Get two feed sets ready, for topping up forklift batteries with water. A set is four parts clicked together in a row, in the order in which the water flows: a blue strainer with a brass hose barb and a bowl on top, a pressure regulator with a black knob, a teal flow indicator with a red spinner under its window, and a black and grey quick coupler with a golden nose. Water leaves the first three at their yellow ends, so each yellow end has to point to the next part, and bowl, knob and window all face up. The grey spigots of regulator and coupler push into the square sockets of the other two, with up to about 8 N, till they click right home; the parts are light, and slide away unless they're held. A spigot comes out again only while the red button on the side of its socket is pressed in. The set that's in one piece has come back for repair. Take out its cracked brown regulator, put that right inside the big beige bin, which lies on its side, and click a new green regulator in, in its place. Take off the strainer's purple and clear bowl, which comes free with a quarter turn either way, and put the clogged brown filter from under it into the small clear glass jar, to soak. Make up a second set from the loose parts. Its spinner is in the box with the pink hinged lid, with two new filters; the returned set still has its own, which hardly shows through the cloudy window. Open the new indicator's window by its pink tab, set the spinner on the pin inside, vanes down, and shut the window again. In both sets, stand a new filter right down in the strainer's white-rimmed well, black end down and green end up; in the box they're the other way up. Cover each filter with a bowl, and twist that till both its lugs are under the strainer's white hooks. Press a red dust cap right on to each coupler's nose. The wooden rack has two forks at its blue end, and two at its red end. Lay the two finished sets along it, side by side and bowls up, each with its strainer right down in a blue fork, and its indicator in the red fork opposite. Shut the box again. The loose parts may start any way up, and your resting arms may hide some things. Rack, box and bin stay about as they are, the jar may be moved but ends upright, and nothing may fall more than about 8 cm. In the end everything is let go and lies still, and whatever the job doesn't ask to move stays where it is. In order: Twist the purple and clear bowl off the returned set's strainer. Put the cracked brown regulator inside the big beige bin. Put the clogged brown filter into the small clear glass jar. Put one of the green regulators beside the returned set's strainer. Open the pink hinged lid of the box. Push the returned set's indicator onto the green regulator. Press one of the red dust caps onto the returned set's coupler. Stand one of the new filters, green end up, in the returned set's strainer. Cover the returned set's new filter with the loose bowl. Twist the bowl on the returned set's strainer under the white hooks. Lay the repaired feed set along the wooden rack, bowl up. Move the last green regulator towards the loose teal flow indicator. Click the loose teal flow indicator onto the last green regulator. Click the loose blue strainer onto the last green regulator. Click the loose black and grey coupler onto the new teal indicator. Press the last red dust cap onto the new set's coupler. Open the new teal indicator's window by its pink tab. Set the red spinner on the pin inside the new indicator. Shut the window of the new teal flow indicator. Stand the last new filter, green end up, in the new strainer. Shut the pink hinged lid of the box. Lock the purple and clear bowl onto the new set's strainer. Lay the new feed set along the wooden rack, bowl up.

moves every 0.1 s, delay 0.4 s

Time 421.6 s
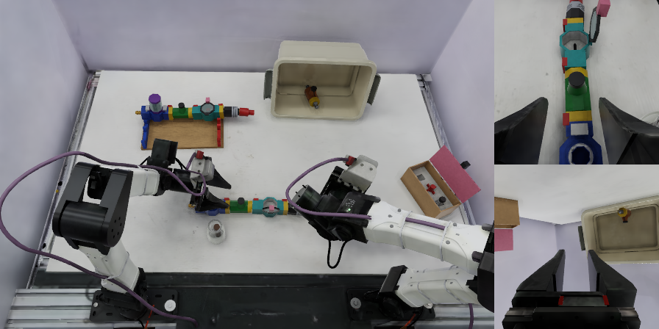C558 R568703363541534585412492546031 L498719361598521497497500400050

R544506507491509501500 L503496498501502497500
R536506506492507501500 L502498497
R533506505492505502500 L501500497
R535506506492506503500
R542504508492508504500
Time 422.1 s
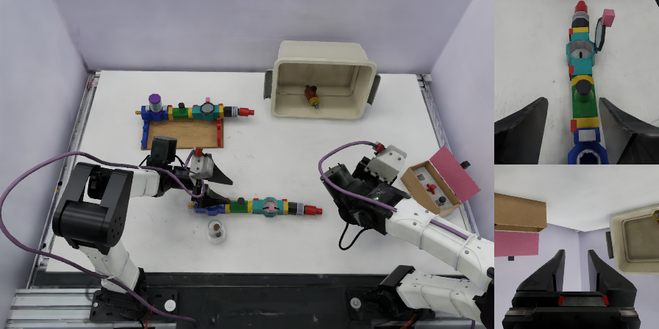C558 R585704366552542575420494559031 L498717362598517497496502400050

R531502507495506503500
R528501509495506505500
R529502512496507506500
R536502513496510507500
R541503512495512508500
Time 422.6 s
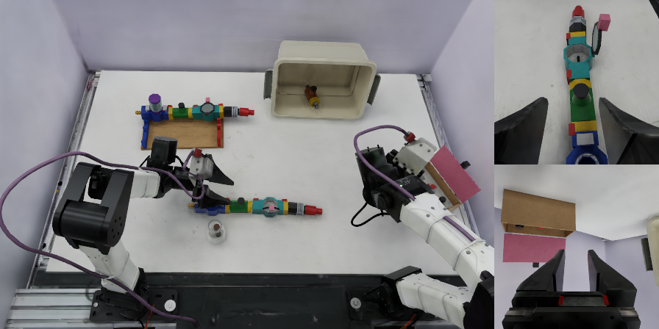C558 R602707368560551561430498571031 L499716361599515495495502400050

R539504513495511509500
R538503513496511509500
R536508510496510508500
R531511508496509508500
R527512507496508507500
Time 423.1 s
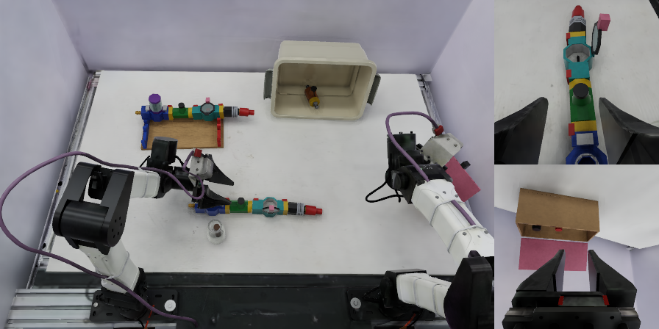C558 R616709370564560547442499581031 L499716361599515495495502400050

R521508506497506505500
R515509504499504504500
R511509502500503503500
R509510502500503502500
R509510503
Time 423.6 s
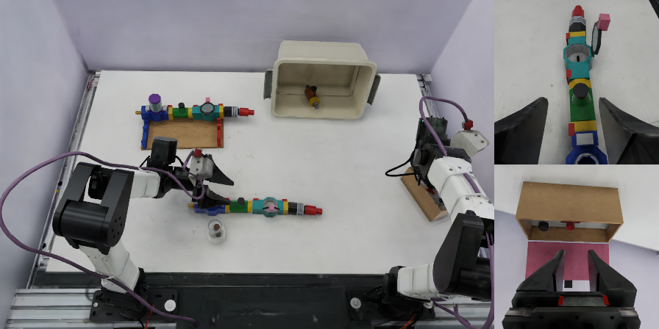C558 R629712374564569532456499590031 L499716361599515495495502400050

R508510504
R509509504501502501500
R509510502501503501500
R509512501500503501500
R507509501
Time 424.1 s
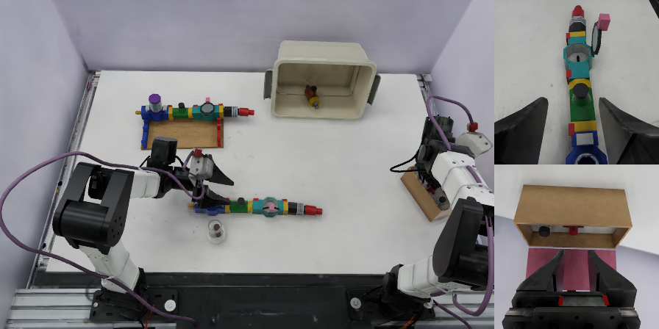C558 R632716374563572528459500591031 L499717361599515495495502400050

R506506500
R505504500
R504504499
R504504499
R504504499
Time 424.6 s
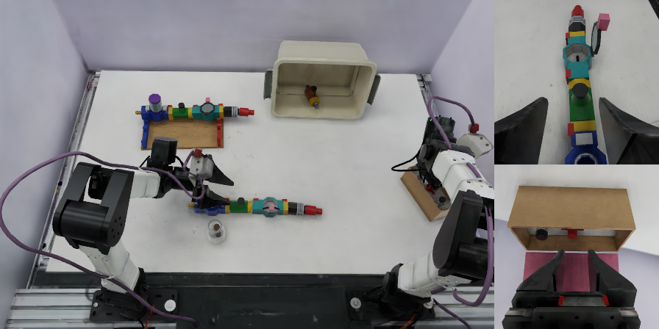C558 R634718375563573527460500592031 L499717361599516495495502400050

R504504499
R502503499
R500503499
R500501500
hold
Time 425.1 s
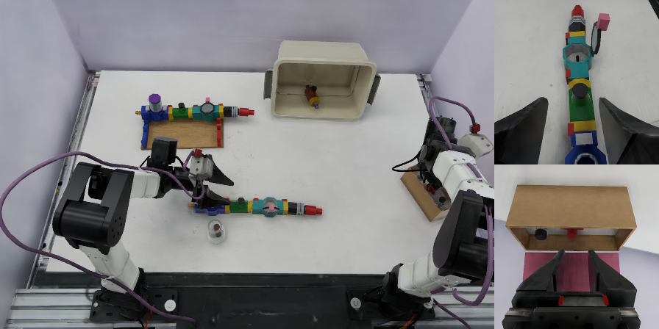C558 R634719376563572527461499592031 L499717361599516495495502400050

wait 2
R500505500
R500510500
R500513500
R500512500
R500509501
R501507502
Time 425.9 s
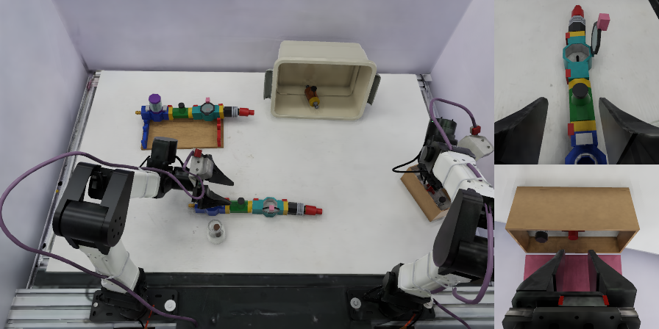C558 R635720375563573527461499592031 L499717361599516495495502400050

R501508502
R500509501
R500508501
R500505500
hold
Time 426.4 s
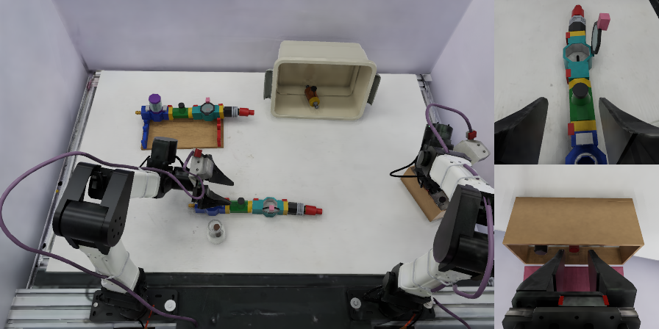C558 R635724375563573527461500592031 L499717361599516496495502400050

hold
hold
hold
hold
hold
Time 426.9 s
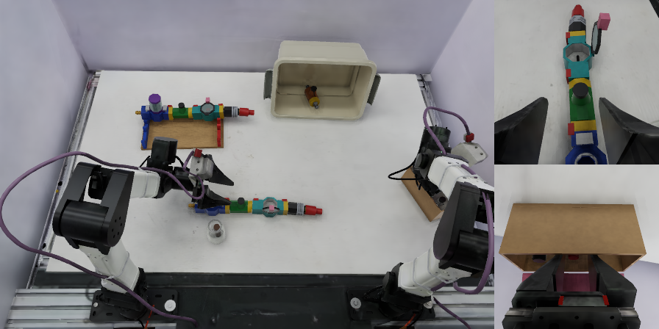C558 R635727375563573527461499592031 L499717361599516496495502400050

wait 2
R500499500500500500469
R500499500500500500469
R500499500500500500481
R500499500500500500489
R500500500500500500489
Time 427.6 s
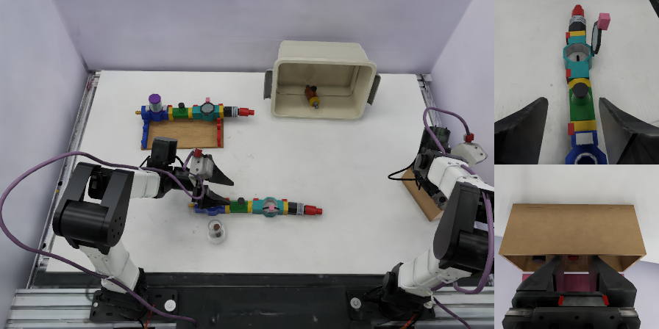C558 R635727375563573527461499592026 L499717361599516496495502400050

R500499500500500500489
R500485500
R500471500
R498459500499497500490
R495451500499495500490
R489460497494488502490
R483475494489482503490
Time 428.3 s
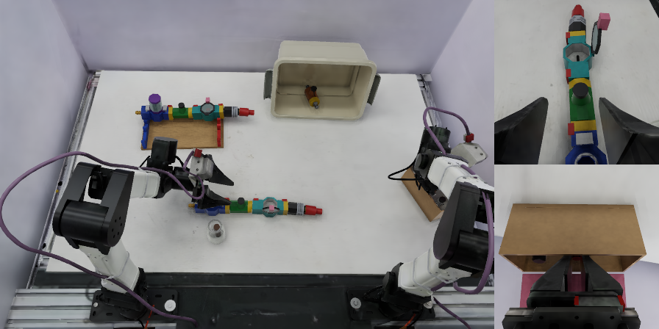C558 R635727375563573526461500592012 L499717361599516496495502400050

R478487492485477504490
R474492492484474504490
R470489494485472504490
R469486497487471504490
R468486497488471503490
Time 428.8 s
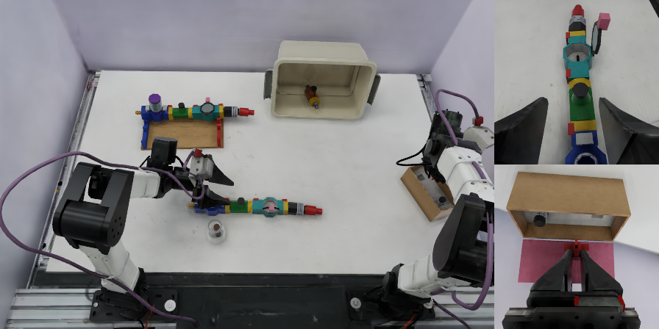C558 R634714376560574530454502589012 L499717361599516496495502400050

R468487496489471503490
R467488495489470503490
R467488495489470503490
R467487496490470503490
R466488496490471503490
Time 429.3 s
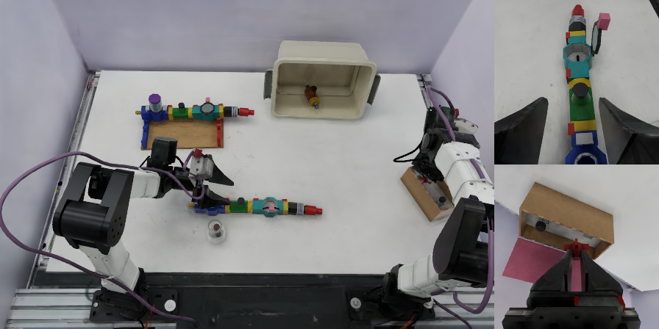C558 R624713374547582532429513569012 L499717361599516496495502400050

R466488495491471504490
R465489495491471504490
R465490494491470504490
R465491494491470504490
R465492494491470504490
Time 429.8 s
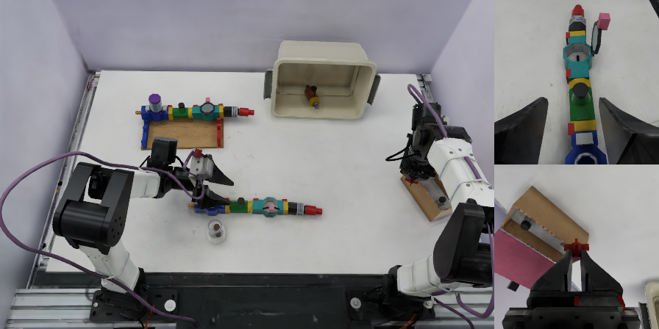C558 R613712372533588534410518540012 L499717361599516496495502400050

R465493494491470504490
R464495494491470504490
R464497493491470504490
R464498493491470504490
R464498493492470505490
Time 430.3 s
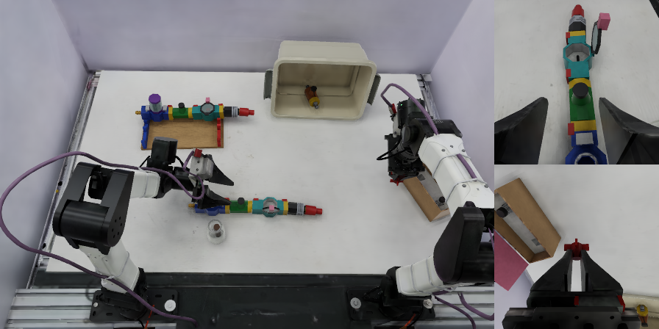C558 R601709370518592534402517507012 L499717361599516496495502400050

R464497493492470505490
R463497493493469505490
R463497493493469505490
R463497492493469506490
R463497492493470506490
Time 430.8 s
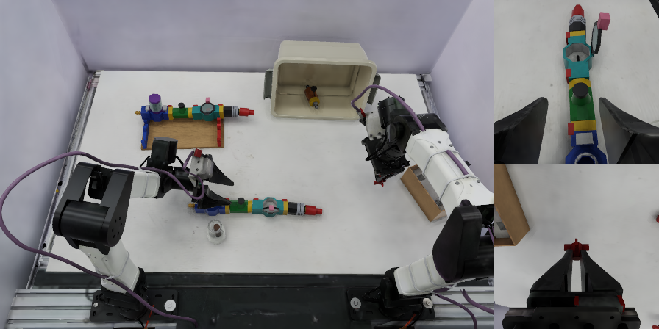C558 R589709368504595530405512472012 L499717361599516496495502400050

R463497492493470507490
R462498491494469507490
R462498490494469508490
R462498490494469508490
R462498490495469508490
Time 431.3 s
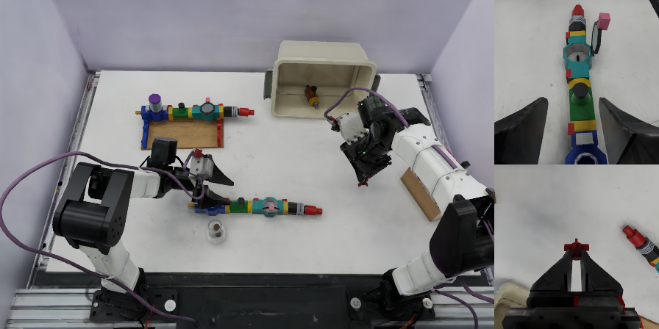C558 R578709367490597523419506441012 L499717361599516496495502400050

R461498490495469509490
R461498489495469509490
R461497489495470510490
R461498489495470510490
R461498487495470511490
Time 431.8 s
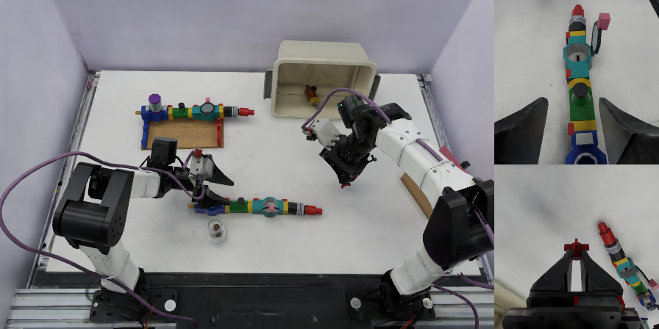C558 R565709365477597512447498415012 L499717361599516496495502400050

R461498487495469511490
R461498486495469512490
R461498486496469512490
R462499485496470513490
R462499485496470514490
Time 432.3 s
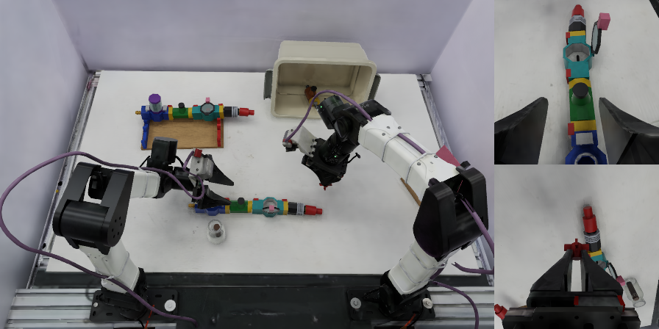C558 R553710364467594500478492403012 L499717361599516496495502400050

R462499484495471514490
R462499484495471515490
R463497483494471515490
R464496482494471516490
R466497482494471516490
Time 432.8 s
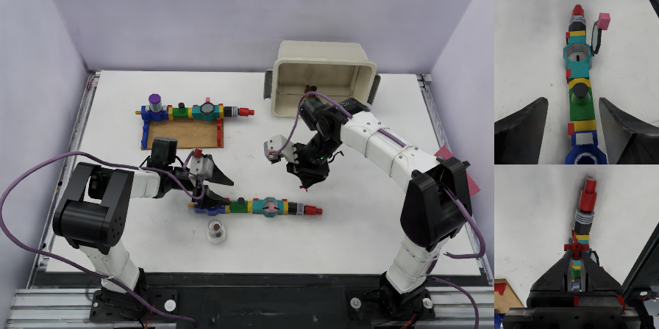C558 R543712363459591488509491401012 L499717361599516496495502400050

R468500481494471517490
R472507480494473517490
R476511481493475516490
R481510482494479514490
R484509483494485511490
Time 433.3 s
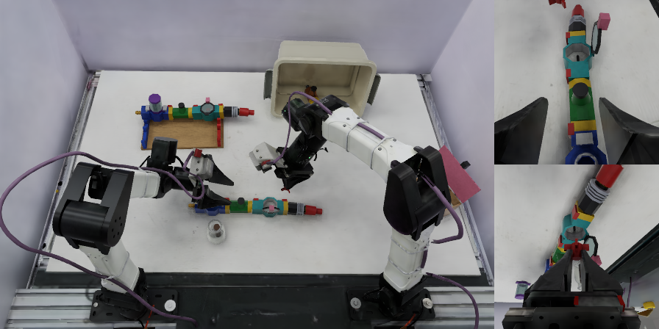C558 R532714362454585473541493409012 L499717361599516496495502400050

R487505484494490509490
R489504484494493507490
R490506484494495506490
R491509485494496505490
R491509485494497505490
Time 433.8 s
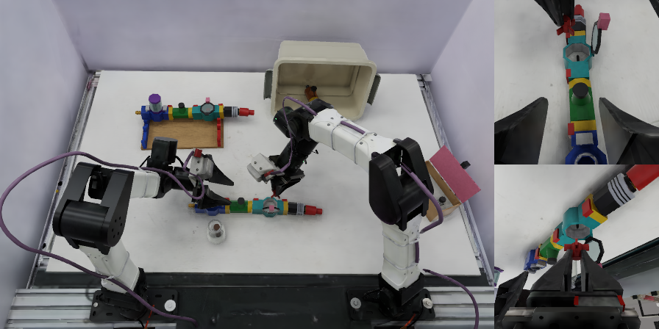C558 R527720361452578460562498422012 L499717361599516496495502400050

R490508487494497505490
R490506487494497505490
R491503488494497504490
R492501487494498504490
R492499486494498504490
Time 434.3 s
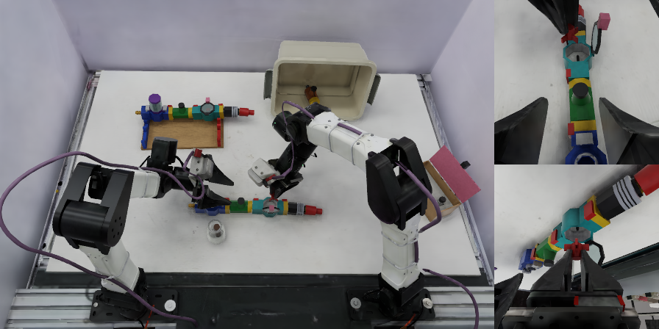C558 R526723360452577459565500424012 L499717361599516496495502400050

R493498486494498503490
R493498486494498503490
R494498488494498503490
R497499490495499502490
R500499493496500500490
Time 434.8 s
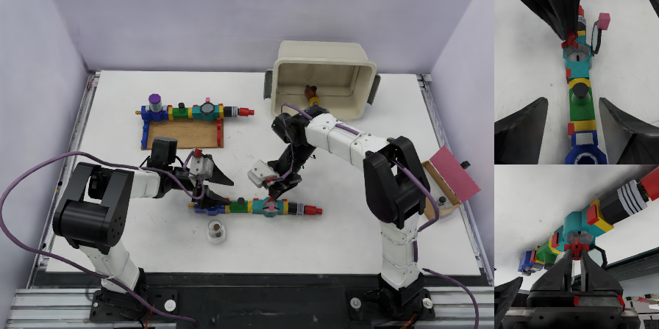C558 R525725360451576458566501425012 L499717361599516496495502400050

R502499496
R502499497
R502500499
hold
hold
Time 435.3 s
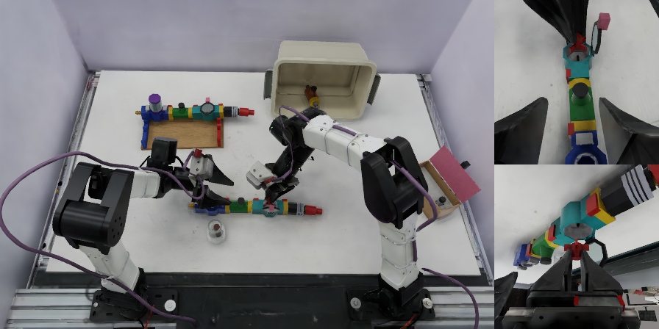C558 R523724357449573454567500426012 L499717361599516496495502400050

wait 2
R502502503
R503504505
R503504506
R503507506
R503508506
R503507506
R502506506
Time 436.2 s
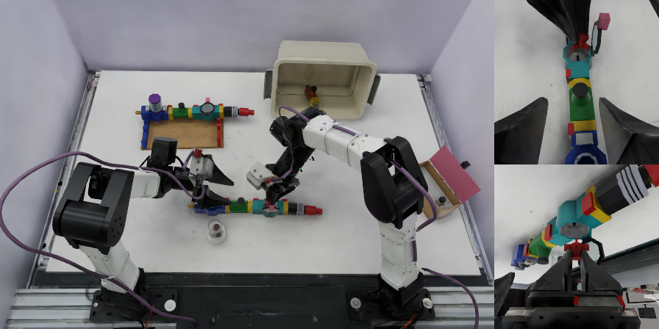C558 R523725356450573453567498426012 L499717361599516496495502400050

R502505506
R502504506
R502503507
R502503507
R501503507
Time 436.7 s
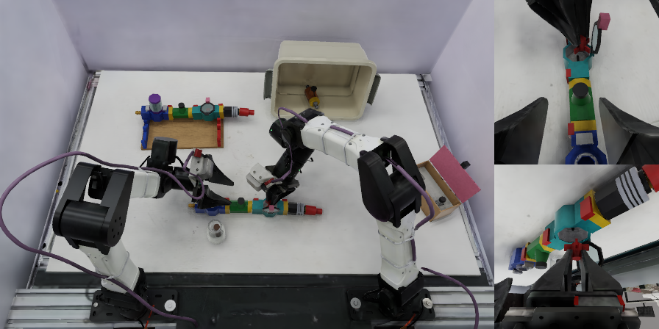C558 R524726356451573452567497426012 L499717361599516496495502400050

R501502506
R501502503
hold
hold
hold
hold
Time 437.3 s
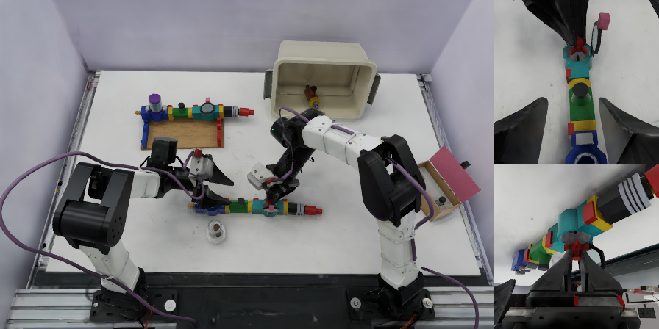C558 R524727357450573453567498426012 L499717361599516496495502400050

R501503501
R502505501
R502508501
R502509501
R501509501
R500509501
R499509501
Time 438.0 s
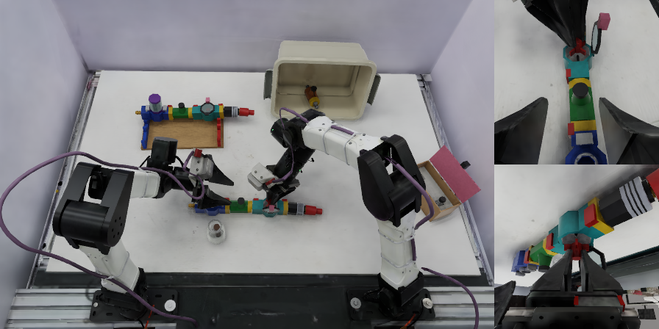C558 R524727358450573453567499426012 L499717361599516496495502400050

R499510501
R499508501
R500505500
R500503500
hold
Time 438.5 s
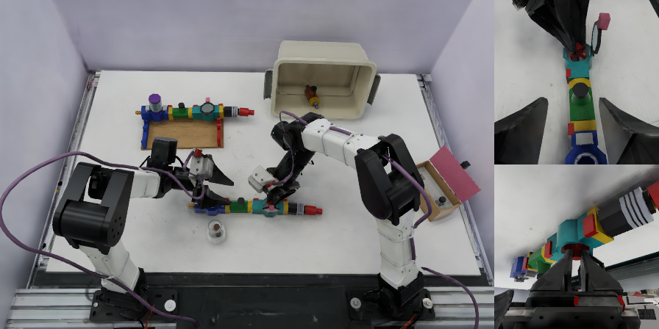C558 R524731358450573453567498426012 L499717361599516496495502400050

hold
hold
R500501500500500500514
R500501500500500500505
hold
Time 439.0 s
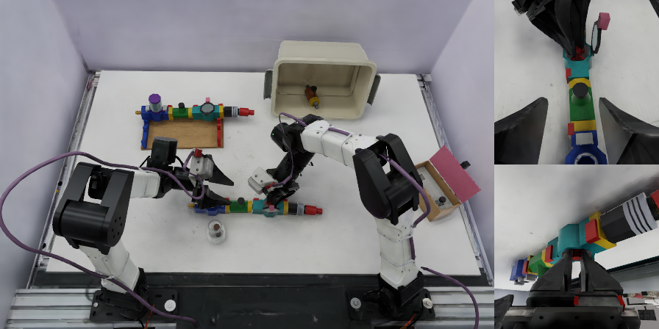C558 R524732358450573453567499426012 L499717361599516496495502400050

hold
hold
hold
hold
R502486499
R503472499
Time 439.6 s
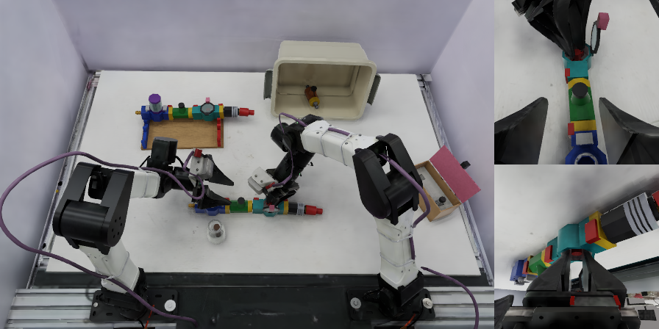C558 R524732358450573453567499426017 L499717361599516496495502400050

R507469499497507504500
R510468500496514508500
R513470500495521512500
R510470500495524516500
R503472504496525519500
R500474507497525521500
R499477508498524522500
R500478509500524523500
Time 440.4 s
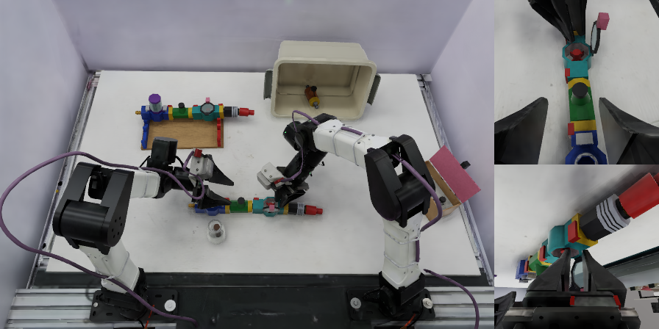C558 R530729357444570456558496418017 L499717361599516496495502400050

R499478509501523524500
R500478510502523525500
R499478512502522526500
R499479513503520525500
R495477514504514521500
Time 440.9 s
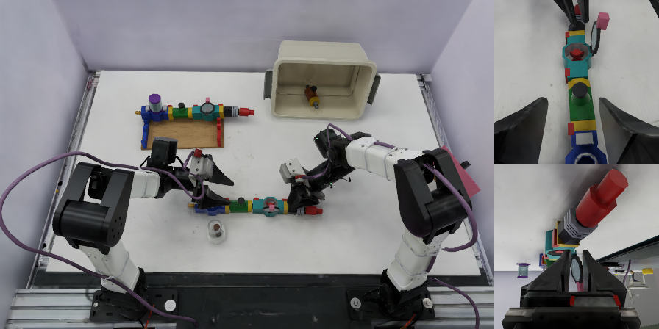C558 R537729355423558473530496405017 L499717361599516496495502400050

R495479514505511516500
R496482513505509513500
R498484511506508512500
R500486510506508512500
R501489510505509511500
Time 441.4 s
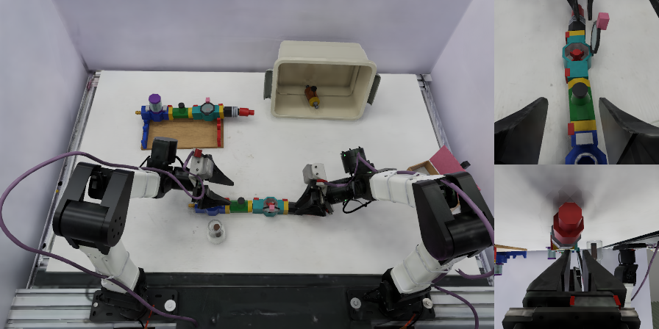C558 R539729354409540495504496400017 L499717361599516496495502400050

R501489509505507508500
R499489509504505506500
R498489509503503504500
R498490509503502503500
R499491507503501502500
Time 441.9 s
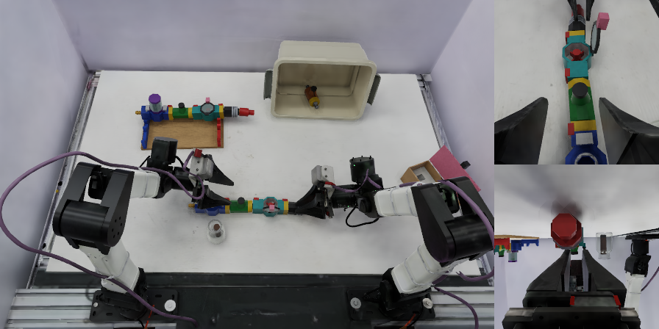C558 R540729355405530506494498400017 L499717361599516496495502400050

R499493506503501502500
R499494505
R499495504
R499497501
hold
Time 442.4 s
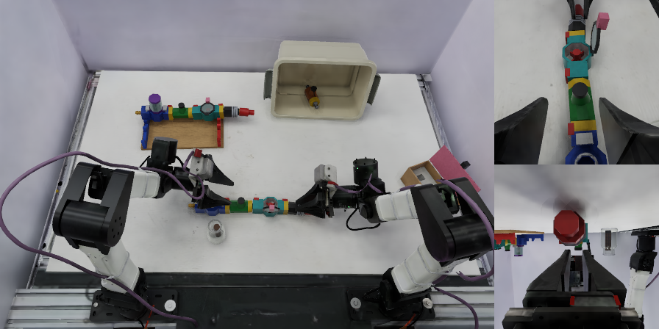C558 R540728356404527509490499400017 L499717361599516496495502400050

hold
hold
hold
R500500499500499499540 L500500500500500500460
R500500499500500500540 L500500500499500500460
